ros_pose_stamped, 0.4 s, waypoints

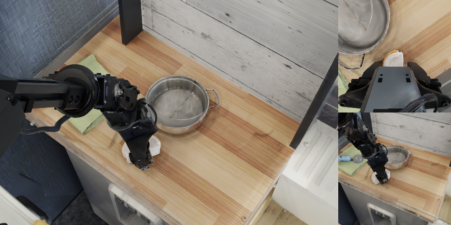R 241 31 23, 17 -11 -98, -58 -82 -1, 37. Camera 39 -176 592, 41 31 -86, 61 -79 0
pose: {position: {x: 0.2410, y: 0.0311, z: 0.0233}, orientation: {x: 0.948, y: -0.301, z: 0.098, w: 0.029}}
gripper: {position: 0.0374}

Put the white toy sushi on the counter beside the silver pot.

pose: {position: {x: 0.2404, y: 0.0324, z: 0.0565}, orientation: {x: 0.947, y: -0.303, z: 0.100, w: 0.029}}
gripper: {position: 0.0516}
